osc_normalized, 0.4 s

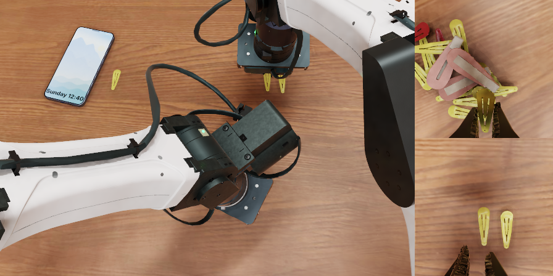R 435 -55 57, 23 3 -97, 1 -100 -3, 14. L 229 -17 45, 27 -14 -95, -43 -90 0, 10. Camera -6 -24 699, 44 8 -90, 7 -100 -6

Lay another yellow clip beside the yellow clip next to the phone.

[0.000, 0.000, 0.000, 0.000, 0.000, 0.000, 0.71, 0.007, 0.003, 0.002, 0.002, -0.007, 0.000, 1.00]
